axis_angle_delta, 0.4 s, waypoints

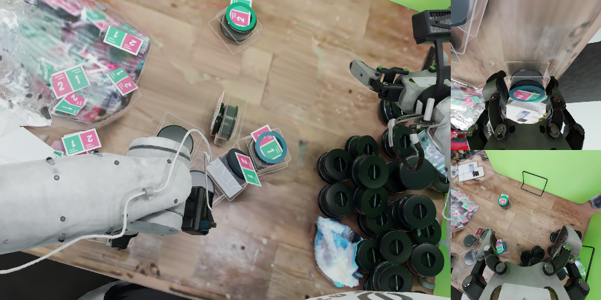R 458 -254 242, 81 9 -59, 12 -99 2, 120. L 266 130 31, 0 7 -100, -98 20 1, 73. Camera 148 201 861, 25 -28 -92, -8 -96 27

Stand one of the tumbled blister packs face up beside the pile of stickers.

left position: -0.1 0.0 -0.6; rotation: 0.80 0.23 -0.56 0.1; gripper: 3.3
